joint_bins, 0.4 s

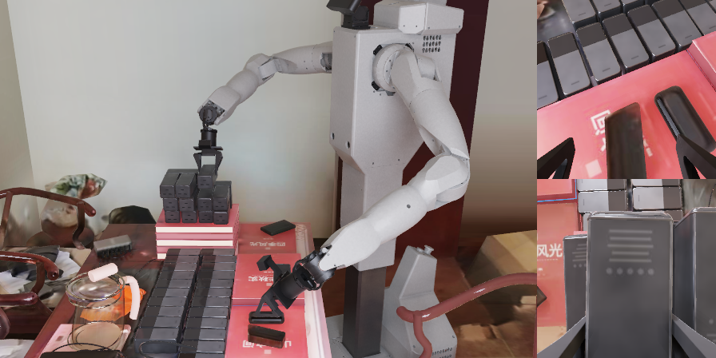R joints -71 -59 91 100 -46 -43 33, 577 -186 297, 15 41 -90, 92 -38 -1, 55. L joints 17 58 -30 -63 31 8 50, 607 521 159, 49 -50 -71, -71 -70 1, 78. Camera 1053 1762 996, -32 -88 -34, -94 34 0

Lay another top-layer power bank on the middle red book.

129 132 127 129 125 125 124 42 128 128 128 128 128 128 128 226
